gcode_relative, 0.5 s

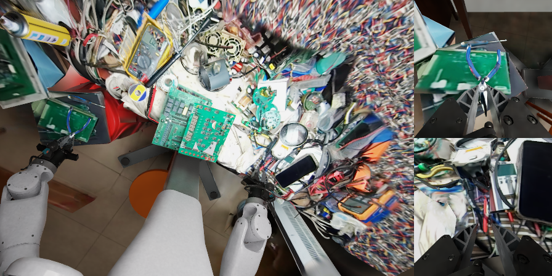R 160 -277 15, 49 -13 -86, -26 -97 0, 25. L -54 486 -53, 41 9 -91, 8 -100 -6, 14. Camera 414 100 770, -27 -15 -95, 42 -91 2

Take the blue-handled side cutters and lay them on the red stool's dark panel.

T1 G91 G1 X0.3 Y-0.1 Z-3.1 A0.0 B0.0 C-0.1 S24.6
T2 G91 G1 X0.1 Y-0.2 Z-2.0 A0.0 B0.0 C0.0 S0.0
